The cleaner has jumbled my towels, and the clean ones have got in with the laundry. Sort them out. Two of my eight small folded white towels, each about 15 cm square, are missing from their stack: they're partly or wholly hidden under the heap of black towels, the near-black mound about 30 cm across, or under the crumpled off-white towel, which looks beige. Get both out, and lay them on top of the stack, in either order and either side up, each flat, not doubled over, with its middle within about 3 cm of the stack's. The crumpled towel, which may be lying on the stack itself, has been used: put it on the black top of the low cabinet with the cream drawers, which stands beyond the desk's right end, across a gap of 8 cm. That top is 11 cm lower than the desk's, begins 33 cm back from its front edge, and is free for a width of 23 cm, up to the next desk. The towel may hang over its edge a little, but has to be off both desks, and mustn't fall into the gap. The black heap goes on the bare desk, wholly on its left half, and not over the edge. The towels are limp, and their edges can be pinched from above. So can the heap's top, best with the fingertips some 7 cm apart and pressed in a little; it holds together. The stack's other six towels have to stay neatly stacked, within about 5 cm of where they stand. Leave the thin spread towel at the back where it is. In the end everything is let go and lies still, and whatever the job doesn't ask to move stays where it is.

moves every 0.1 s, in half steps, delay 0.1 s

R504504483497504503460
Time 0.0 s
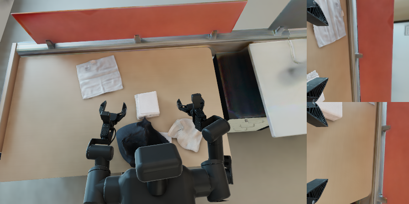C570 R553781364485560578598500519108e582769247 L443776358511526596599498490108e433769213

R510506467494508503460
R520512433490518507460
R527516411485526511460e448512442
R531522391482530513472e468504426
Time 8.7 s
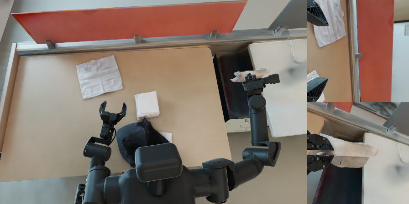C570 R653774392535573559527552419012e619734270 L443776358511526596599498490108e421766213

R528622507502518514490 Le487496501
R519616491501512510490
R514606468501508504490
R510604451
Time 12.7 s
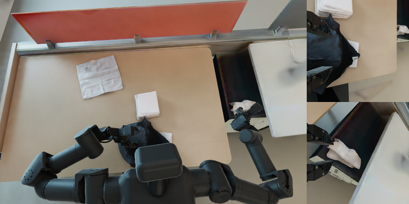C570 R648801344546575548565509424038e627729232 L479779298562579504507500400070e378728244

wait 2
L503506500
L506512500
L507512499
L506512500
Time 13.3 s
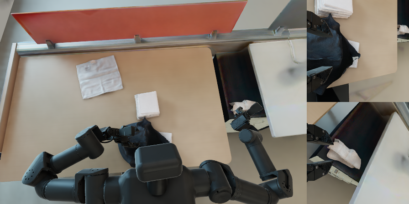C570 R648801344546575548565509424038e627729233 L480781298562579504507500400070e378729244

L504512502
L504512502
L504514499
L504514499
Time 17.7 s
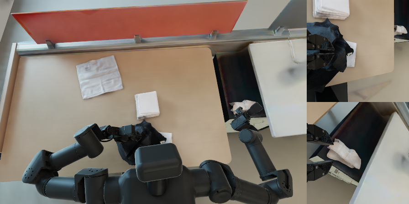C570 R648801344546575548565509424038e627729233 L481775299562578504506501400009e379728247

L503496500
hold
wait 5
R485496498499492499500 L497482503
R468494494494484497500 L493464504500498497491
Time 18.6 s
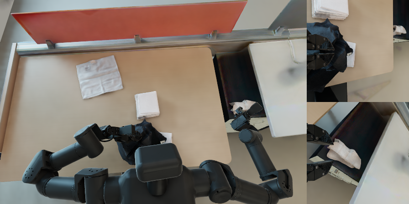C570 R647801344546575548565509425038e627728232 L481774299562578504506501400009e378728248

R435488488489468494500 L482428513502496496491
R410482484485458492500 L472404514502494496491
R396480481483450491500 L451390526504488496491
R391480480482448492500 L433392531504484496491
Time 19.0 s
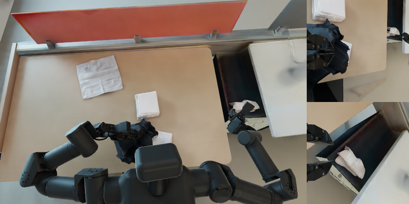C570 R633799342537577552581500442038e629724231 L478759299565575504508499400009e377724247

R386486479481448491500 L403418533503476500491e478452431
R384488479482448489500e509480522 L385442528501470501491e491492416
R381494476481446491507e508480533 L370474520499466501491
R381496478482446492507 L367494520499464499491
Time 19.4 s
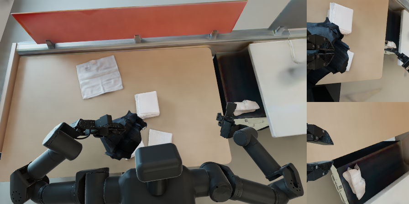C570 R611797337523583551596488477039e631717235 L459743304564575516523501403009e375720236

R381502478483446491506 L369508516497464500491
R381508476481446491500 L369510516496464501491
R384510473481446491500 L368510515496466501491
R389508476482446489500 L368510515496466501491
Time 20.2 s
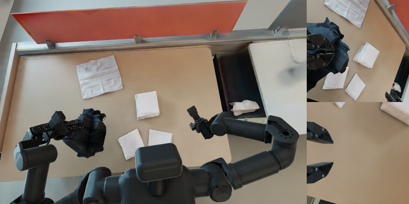C570 R565800327500594535583480553045e624688279 L407745311549577542565500424009e381727212

R392512476482446489500 L380518514497468500491
R395512476482446489500 L389522511497470500491e496486493
R389512476481446491500 L397532512499472501491e497490494
R388512475481446491500 L402538511497474503491
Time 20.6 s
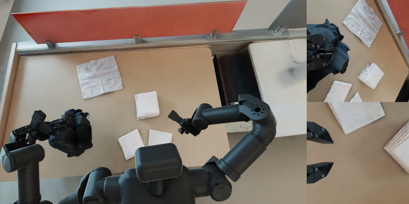C570 R544802322496598520555485582045e601678301 L383749314538577551580500440009e382726210

R384512476483446491500 L416548509496476501491
R382512474482446492500 L426554508497478500491
R392532476483454494500 L452554506499486501491
R405548481487462495500 L470556503499492501491
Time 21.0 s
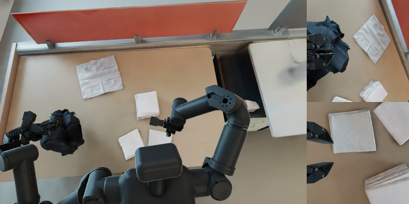C570 R522805317498600506521495598045e575677313 L367758316529578555588500453009e382727210

R441570483490476495500e435576524 L489556502
R468578488496488498500e472590517 L493558501
R488568487 L497548500
R494546487 L499538499
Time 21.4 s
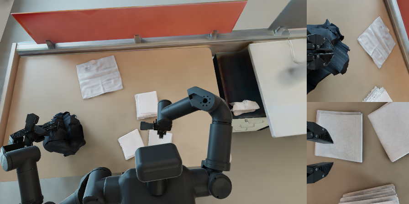C570 R512817315500600502506498600045e562688318 L364768317527578556589501455009e384730209

R499522496 L500524497
R500510494e507520502 L500512497
Re508514500 L499506499
R497502497 L499506499
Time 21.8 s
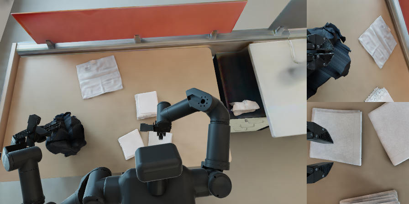C570 R512822314500600501505499600045e562693318 L364771317527578556589501455009e384731209

L497506497
L499504499
hold
hold
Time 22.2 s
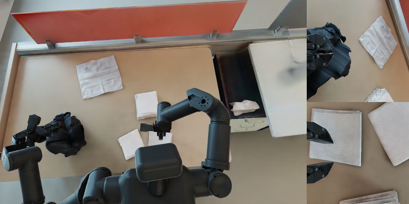C570 R512822314500600501506499600045e562694318 L364772317527578556589501455009e384731209

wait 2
R501504504500504500500
R502508509500508500500
R504508507500506500500
R507508507499506499500e516524499
R508510509499508499500e520530498
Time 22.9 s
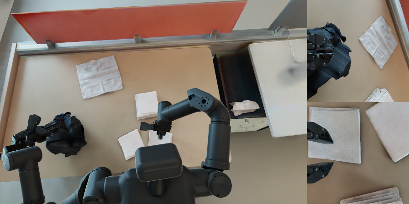C570 R512823316500600501509499600045e563696318 L364772317527578556589501455009e384731209

R503510506499508501500
R501510504500508500500
R504510507500508500500
R504508507
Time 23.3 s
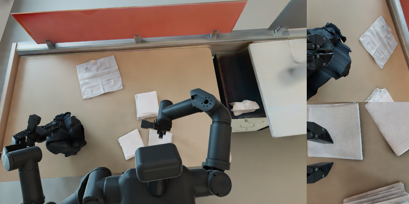C570 R513825317500600500515500599045e566700318 L364772317527578556589501455009e384731209

R504510504500504500500
R503514503e510526496
R504514499e511528498
R500514497
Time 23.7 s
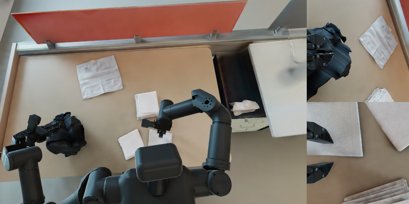C570 R513827318500600500517500599045e567702318 L364772317527578556589501455009e384731209

R500514500
R500512500
R500514497
R502516496e503522497
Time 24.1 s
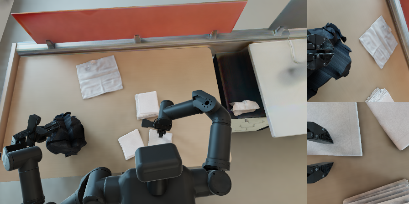C570 R513829319500600500518500598045e567705317 L364772317527578556589501455009e384731209

R500500500
R500500500
hold
hold
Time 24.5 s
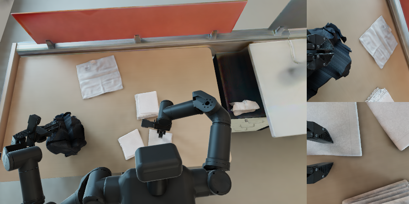C570 R513830319500600500518500598046e567707317 L364772317527578556589501455009e384731209

R500498500500500500460
R500496500500500500460
R503496503503498500462
R505500506504498499479
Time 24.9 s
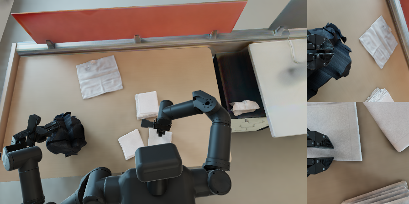C570 R512829319499600500518500598015e568706317 L364772317527578556589501455009e384731209

R502458485499500499491
R501416475499500499491
R490388482501498501491
R488384487
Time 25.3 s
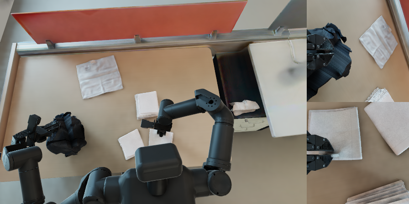C570 R513819315500600499518501598009e570700317 L364772317527578556589501455009e384731209

R485384498
R482384510
R479386522
R477386526
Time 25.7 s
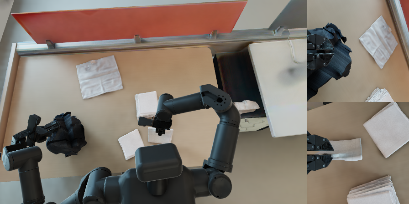C570 R510797314500600499518501598009e571686316 L364772317527578556589501455009e384731209

R475386528
R473386530
R481430520
R491474511
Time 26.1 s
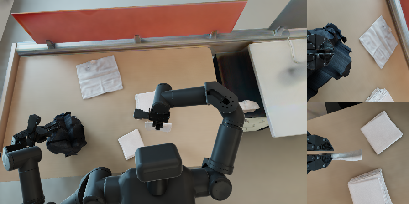C570 R506776318500600499518501598009e570673314 L364772317527578556589501455009e384731209

hold
hold
hold
hold
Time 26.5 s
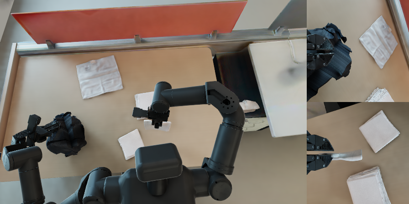C570 R506774319499600500518500598009e569672313 L364772317527578556589501455009e384731209

hold
hold
hold
hold
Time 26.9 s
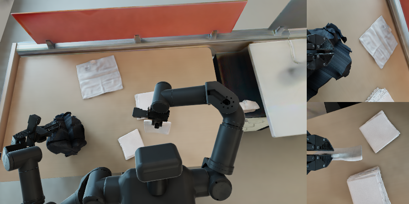C570 R506774319500600500517500598009e569671313 L364772317527578556589501455009e384731209

hold
hold
hold
hold
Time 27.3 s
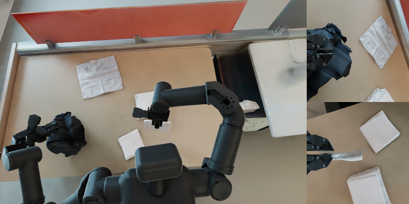C570 R506774319500600500517500599009e569671313 L364772317527578556589501455009e384731209

hold
hold
hold
hold
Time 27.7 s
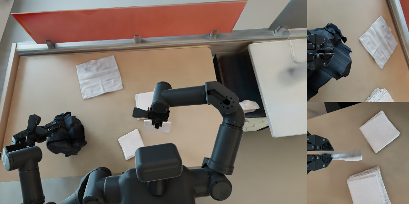C570 R506774319500600500517500599009e569671313 L364772317527578556589501455009e384731209

hold
hold
hold
hold
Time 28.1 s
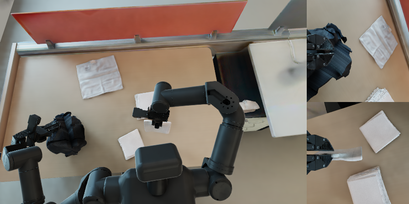C570 R506774319500600500517500599009e569671313 L364772317527578556589501455009e384731209

hold
hold
hold
hold
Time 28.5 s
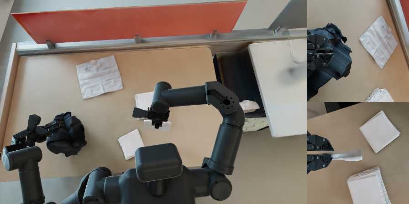C570 R506774319500600500517500599009e569671313 L364772317527578556589501455009e384731209

hold
hold
hold
hold
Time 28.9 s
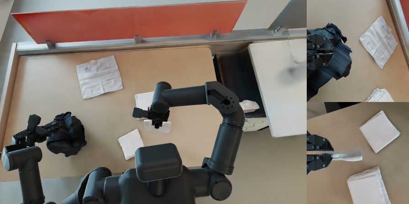C570 R506774319500600500517500599009e569671313 L364772317527578556589501455009e384731209

hold
hold
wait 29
R489500512503492500491
R480500526506484500491
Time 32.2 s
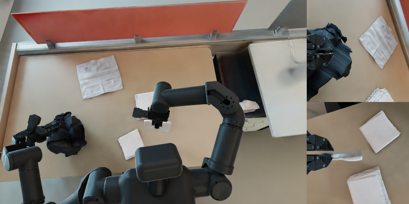C570 R506774319500600501516499599009e568672313 L364772317527578556589501455009e384731209

R457500547508468500491
R443502562513456499491
R440508573510464502491e457506504
R451514582506474500491e463490498
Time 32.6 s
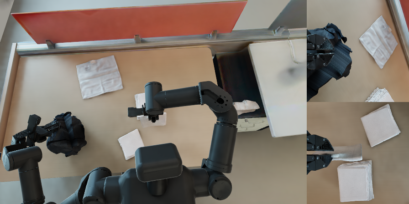C570 R498775331499600508492492599009e563676315 L364772317527578556589501455009e384731209

R477518599506488497491
R484526595
R490532593
R491538586
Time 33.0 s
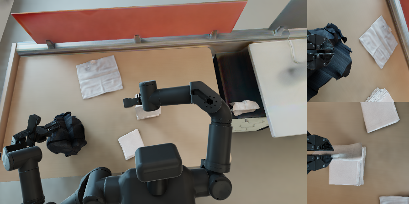C570 R491778349499599511483489598009e555676315 L364772317527578556589501455009e384731209

R490546582 L500498497500500500540
R490552579e470560511 L499498496500500500540
R492562572e471572510 L499496496501500499540
R490572560 L496492496501498499527
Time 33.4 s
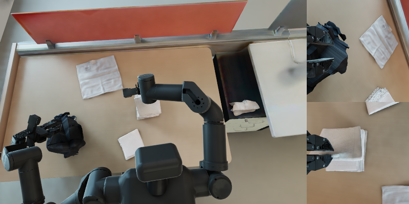C570 R489786367499599512483488598009e549685316 L364772316527579555589500455039e384731208

R492574551 L496488493500498500515
R496574547 L495486491500500500507
R491568529 L499470499499504501500
R488568511494504505491 L501456504497506506500
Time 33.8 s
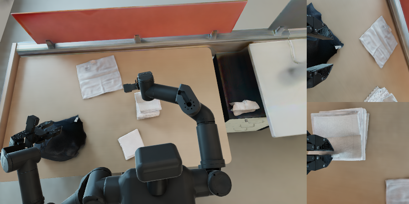C570 R488798379501599514482487597009e544702316 L364770315528579555589500455059e384730208

R490556504494504505491 L535436509492514512500
R493548498493504504491 L569430508487520515500
R493530495494502503491 L606456504486524518500
R496516493494502500491 L626488499486522518500
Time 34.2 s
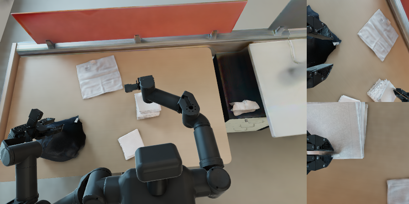C570 R487807382498599513483487598009e543719314 L373759316527584546585502447059e379723212

R496502496496502498531 L638506494487522515500
R499498499496502498531 L639506496487524515500
R499496499496502498527 L636516495487524515500
R499496499497502497511 L635526497486524518500
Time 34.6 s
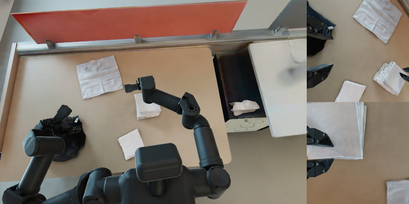C570 R487807381498599511483488598032e543721313 L400760315523591533576504435059e375716221

R500478500499506499500 L626542496486524518487
R497462500499508501500 L622552498486524521487e497262619
R497424503498514507500 L621574493485524522489e535206646
R501400501498522510500 L622598486480518523500e577214687
